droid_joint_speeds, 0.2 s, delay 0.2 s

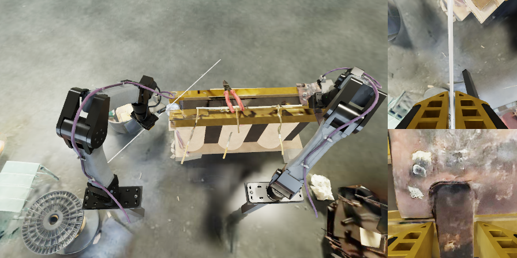R joints -39 127 91 -41 -11 -36, 380 -570 17, 30 0 -95, -3 -100 -1, 41. L joints -20 107 65 -48 1 22, 293 188 21, -2 -1 -100, -68 -74 2, 3. Camera -153 14 854, 45 -2 -89, -3 -100 1

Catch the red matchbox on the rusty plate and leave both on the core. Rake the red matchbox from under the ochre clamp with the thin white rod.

[-0.01, -0.22, -0.16, -0.04, 0.00, -0.01, 1.00, 0.46, 0.00, -0.02, -0.14, 0.08, 0.70, 1.00]
